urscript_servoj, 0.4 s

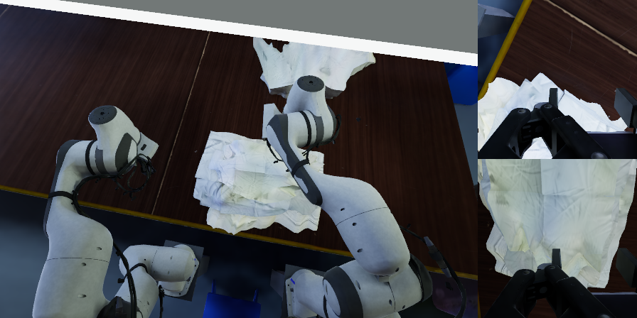R joints -10 0 34 -99 1 98 108, 510 -72 417, -1 2 -100, 100 9 -1, 63. L joints 5 -37 12 -136 7 100 72, 339 429 395, 0 0 -100, 87 50 0, 63. Camera 82 29 1218, 38 7 -92, 18 -98 0
servoj([-0.1698, 0.0020, 0.5876, -1.7235, 0.0201, 1.7177, 1.8769]) # right
rq_move(75) # right
servoj([0.0869, -0.6400, 0.2039, -2.3763, 0.1229, 1.7442, 1.2540]) # left
rq_move(75) # left

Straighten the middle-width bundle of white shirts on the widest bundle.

servoj([-0.2255, -0.4366, 0.3541, -2.1424, 0.1470, 1.7232, 1.5288]) # right
rq_move(76) # right
